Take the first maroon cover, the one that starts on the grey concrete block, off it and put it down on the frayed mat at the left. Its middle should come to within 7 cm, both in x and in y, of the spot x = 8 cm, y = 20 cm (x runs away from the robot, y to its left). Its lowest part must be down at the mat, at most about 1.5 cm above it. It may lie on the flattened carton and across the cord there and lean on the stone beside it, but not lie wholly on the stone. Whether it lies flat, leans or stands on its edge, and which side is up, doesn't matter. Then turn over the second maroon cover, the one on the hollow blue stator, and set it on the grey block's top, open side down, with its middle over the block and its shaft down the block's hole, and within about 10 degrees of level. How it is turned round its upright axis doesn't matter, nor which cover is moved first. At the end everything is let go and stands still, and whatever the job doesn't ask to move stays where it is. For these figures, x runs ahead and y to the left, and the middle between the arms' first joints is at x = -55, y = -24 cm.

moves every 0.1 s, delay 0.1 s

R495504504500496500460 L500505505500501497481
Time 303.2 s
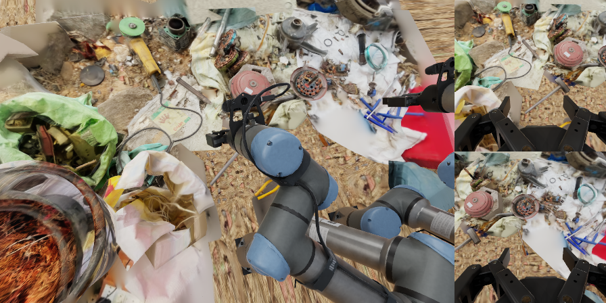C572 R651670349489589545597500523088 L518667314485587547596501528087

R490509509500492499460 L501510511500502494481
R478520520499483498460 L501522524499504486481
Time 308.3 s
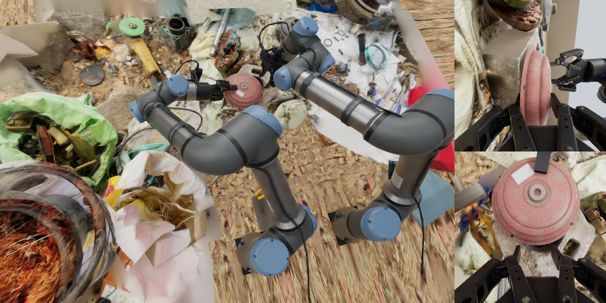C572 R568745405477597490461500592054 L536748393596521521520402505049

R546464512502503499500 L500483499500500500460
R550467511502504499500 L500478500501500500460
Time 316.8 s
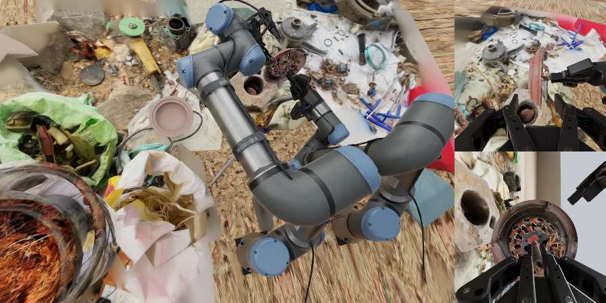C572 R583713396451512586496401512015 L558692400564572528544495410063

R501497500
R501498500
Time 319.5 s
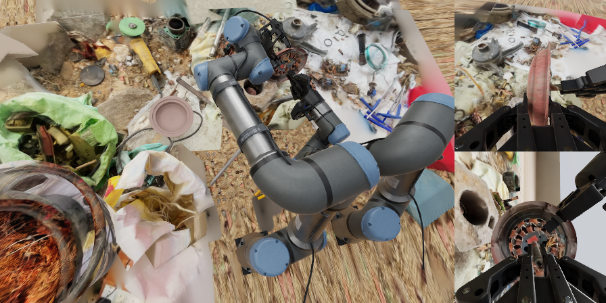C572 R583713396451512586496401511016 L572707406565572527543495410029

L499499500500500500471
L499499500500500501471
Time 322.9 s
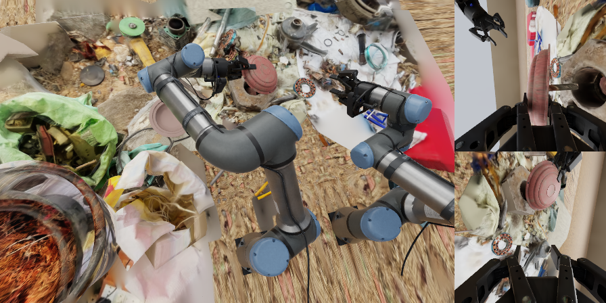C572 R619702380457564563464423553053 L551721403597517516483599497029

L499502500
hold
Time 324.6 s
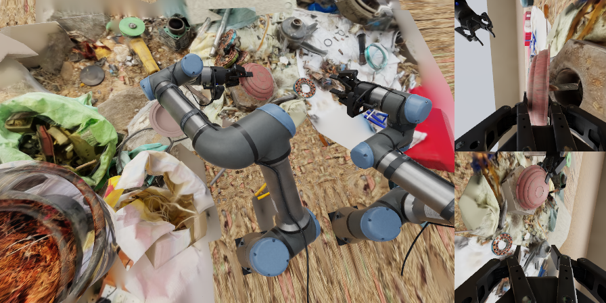C572 R619702380457564563464423553053 L551734403597517516483599497029

L502501500500500502537
L503502500500500503537
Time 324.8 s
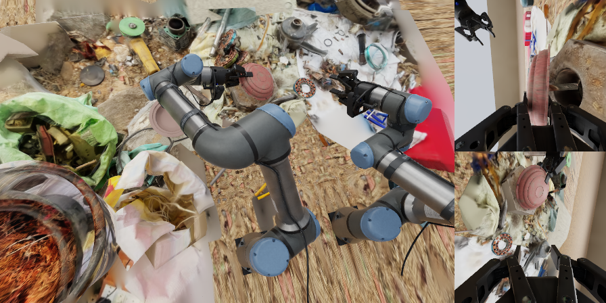C572 R619702380457564563464423553053 L551734403597517516483599497029

L506503501500500505536
L509503501499501507530
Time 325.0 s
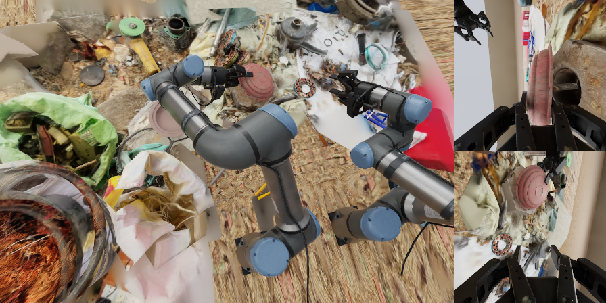C572 R619702380457564563464423553053 L551735403597519516481598497041

L509505501498501512519
L507508500497500516507
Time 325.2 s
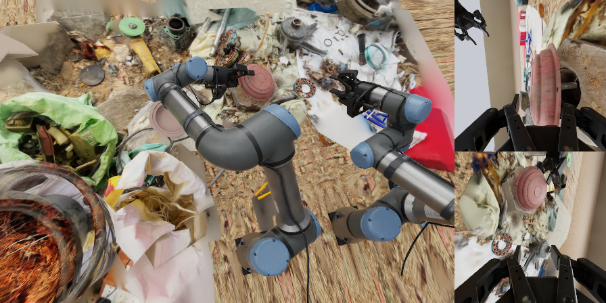C572 R619702380457564563464423553053 L553736403595526515474597496065

L502510500497500518500
L499511499497500518500
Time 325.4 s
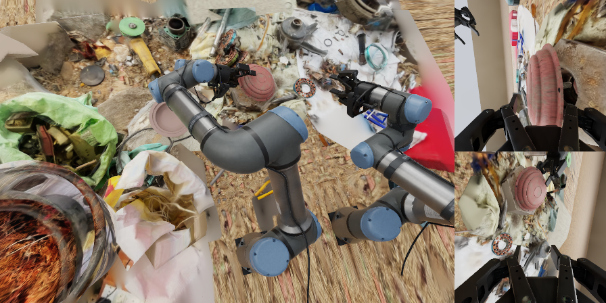C572 R619702380457564563464423553053 L553738403592537515464593494066

L491509498498500514500
L486506497499500510500
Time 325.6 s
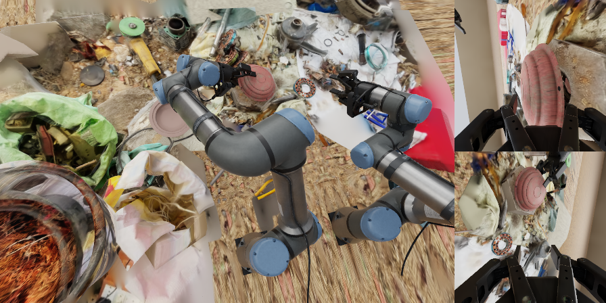C572 R619702380457564563464423553053 L552740403588544514456590493066

L478502496500500504500
L474500496
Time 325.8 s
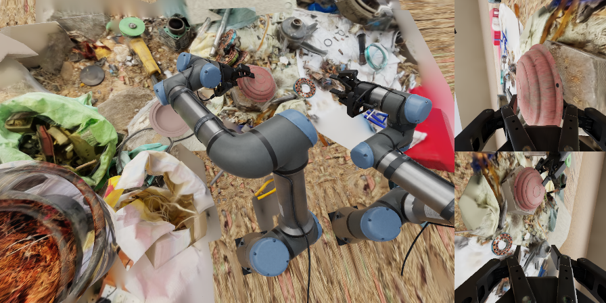C572 R619702380457564563464423553053 L550741403586549514452587492066

L471498495500500501500
L471498495
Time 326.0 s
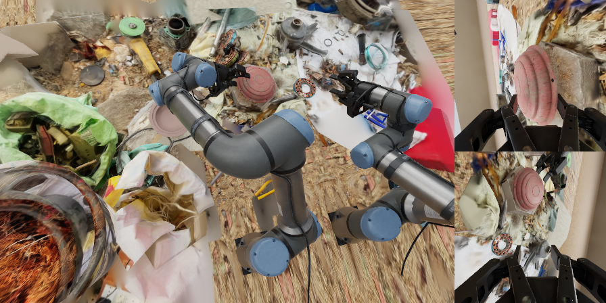C572 R619702380457564563464423553053 L545741402586550514451587492066

L470486495499500504500
L469477495499500506500
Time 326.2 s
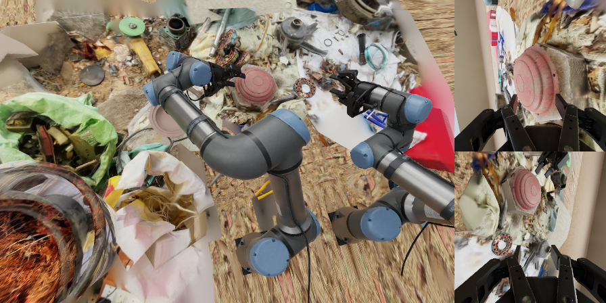C572 R619702380457564563464423553053 L539740401585551514450586492066

L472461496498500510500
L475453496498500512500
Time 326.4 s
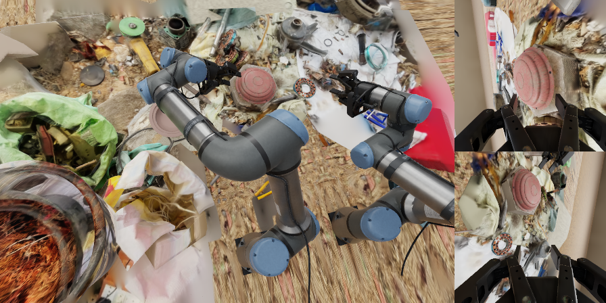C572 R619702380457564563464423553053 L532734400582556513445583491066

L484457497498500510500
L489469498499500507500
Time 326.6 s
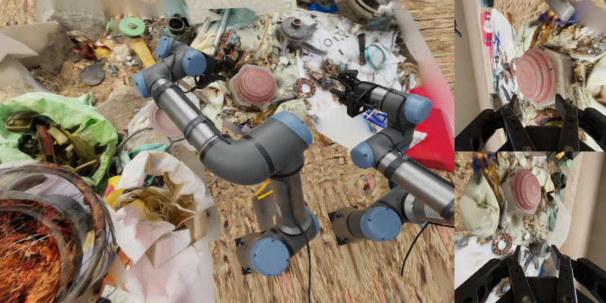C572 R619702380457564563464423553053 L529725399578562512439578490066

L495485499500500503500
L498492500
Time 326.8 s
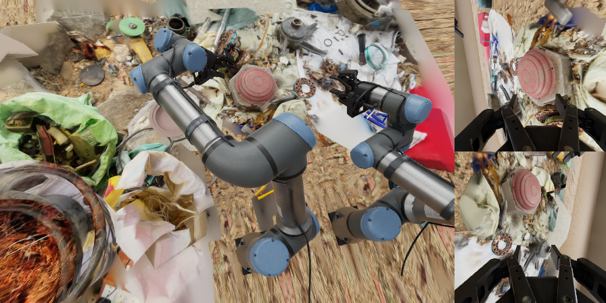C572 R619702380457564563464423553053 L528722399576563512438577490066

hold
hold
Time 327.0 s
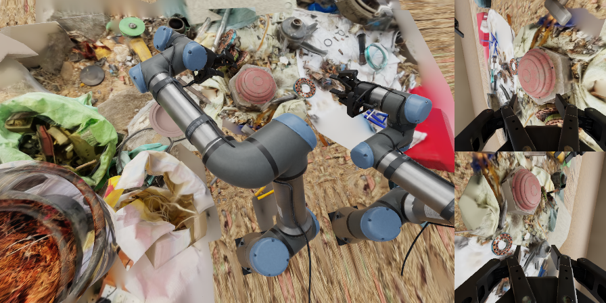C572 R619702380457564563464423553053 L527721399576564512437577490066

hold
hold
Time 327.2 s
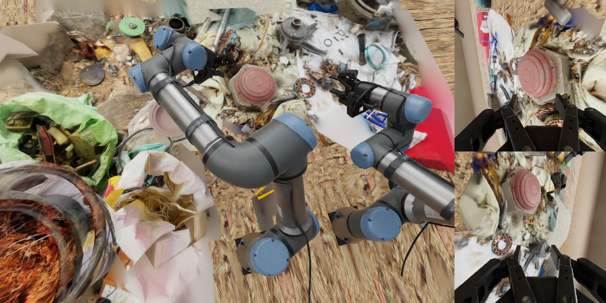C572 R619702380457564563464423553053 L527721399576564512437577490066

hold
hold
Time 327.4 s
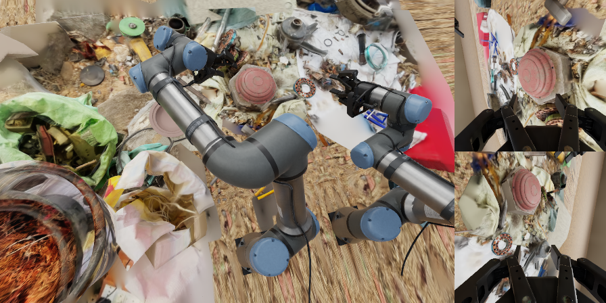C572 R619702380457564563464423553053 L527721399576564512437577490066

hold
hold
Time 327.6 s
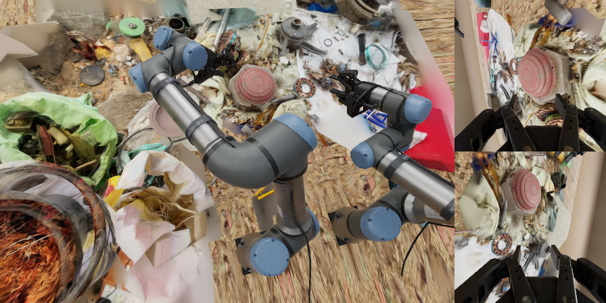C572 R619702380457564563464423553053 L527721399576564512437577490066

hold
hold
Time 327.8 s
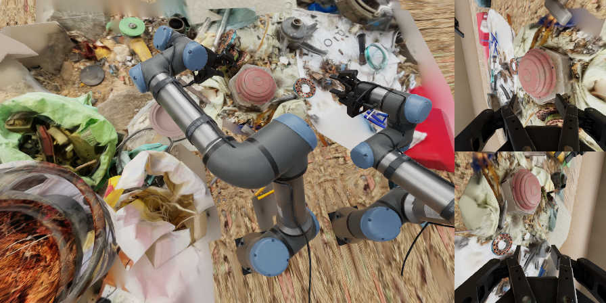C572 R619702380457564563464423553053 L528721399576564512437577490066

hold
hold
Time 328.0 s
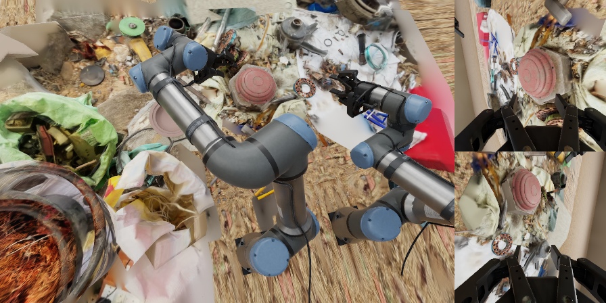C572 R619702380457564563464423553053 L528721399576564512437577490066

done
